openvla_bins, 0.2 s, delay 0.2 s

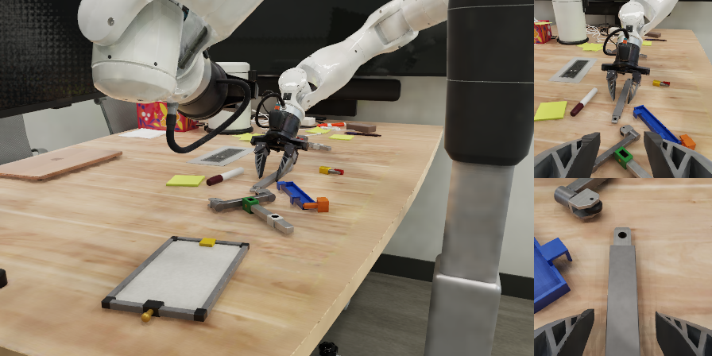R 7 -7 1036, -28 87 -41, -91 -11 39, 42. L -67 -103 646, 22 8 97, 97 6 -23, 30. Camera 294, 0 -96 -27

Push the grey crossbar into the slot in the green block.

128 129 128 128 128 128 134 128 128 128 128 128 128 101
